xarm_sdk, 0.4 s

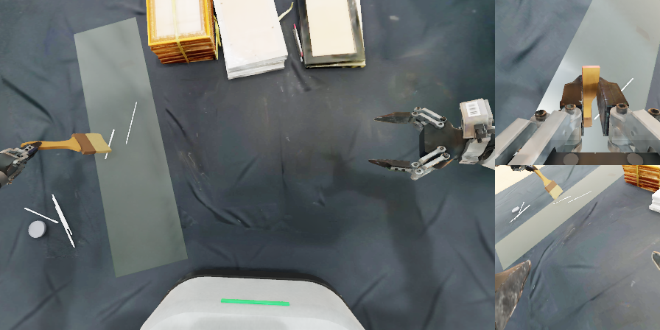R 400 -233 309, 18 90 -41, 90 -32 -31, 101. L 409 584 202, 68 14 -72, 58 -70 42, 11. Camera 302 -1 701, 11 4 -99, 1 -100 -4
right.set_servo_cartesian([399.8, -232.9, 308.7, -143.0, -59.3, 37.5])
right.set_gripper_position(850)
left.set_servo_cartesian([409.5, 583.8, 201.8, 150.1, -33.6, 57.4])
left.set_gripper_position(93)

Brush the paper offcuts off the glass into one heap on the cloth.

right.set_servo_cartesian([399.8, -232.9, 308.7, -143.0, -59.2, 37.5])
right.set_gripper_position(847)
left.set_servo_cartesian([455.4, 549.8, 201.7, 149.6, -33.8, 59.9])
left.set_gripper_position(0)
